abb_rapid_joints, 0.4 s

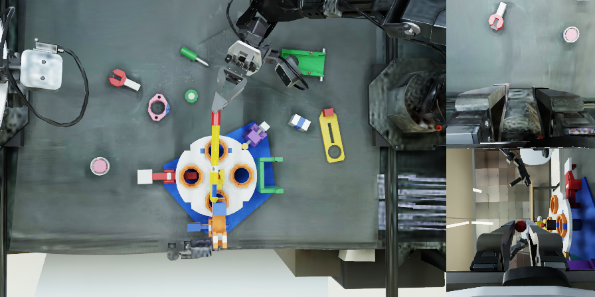R joints -27 30 22 91 92 129, -26 -28 153, -91 42 3, -4 -2 -100, 16. L joints -2 -36 32 0 89 -3, -7 287 241, 0 -8 -100, -100 0 0, 25. Camera -122 0 852, 3 -6 -100, 0 -100 6
T_ROB_R: MoveAbsJ [-26.8,29.8,22.2,90.6,92.4,129.3], vmax, fine, tool0;
T_ROB_R: g_MoveTo 15.9;
T_ROB_L: MoveAbsJ [-2.4,-35.6,31.8,-0.1,88.8,-3.1], vmax, fine, tool0;
T_ROB_L: g_MoveTo 25.5;

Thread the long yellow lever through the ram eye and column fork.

T_ROB_R: MoveAbsJ [-26.2,29.7,22.4,90.6,92.2,129.2], vmax, fine, tool0;
T_ROB_R: g_MoveTo 0.0;
T_ROB_L: g_MoveTo 26.0;
